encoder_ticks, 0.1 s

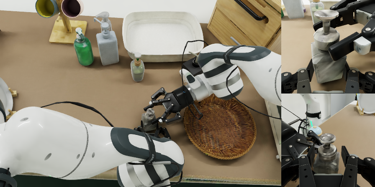R joints -15 17 28 -130 65 101 -143, 369 -46 84, -45 85 -29, 89 47 -1, 56. L joints -37 16 -38 -136 95 112 -145, 361 -48 29, 91 5 -41, 6 -100 0, 54. Camera -3 1 851, 52 -1 -86, 4 -100 4
1883,2239,2370,564,2786,3203,424,56,1629,2231,1620,505,3131,3317,403,54

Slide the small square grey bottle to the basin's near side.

1860,2202,2360,577,2749,3170,452,65,1629,2230,1620,505,3131,3318,403,14
